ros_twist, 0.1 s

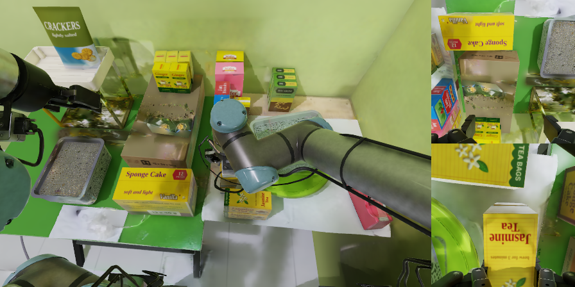R 414 43 111, 16 1 -99, -6 100 0, 50. L 375 360 419, 45 0 -89, 0 100 0, 87. Camera 73 37 771, 53 6 -85, 5 -100 -4

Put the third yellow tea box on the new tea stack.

right_twist: {linear: {x: -0.007, y: -0.017, z: 0.048}, angular: {x: 0.01, y: -0.01, z: 0.53}}
right_gripper: {position: 0.050}
left_twist: {linear: {x: 0.000, y: 0.000, z: 0.000}, angular: {x: 0.00, y: 0.00, z: 0.00}}
left_gripper: {position: 0.087}
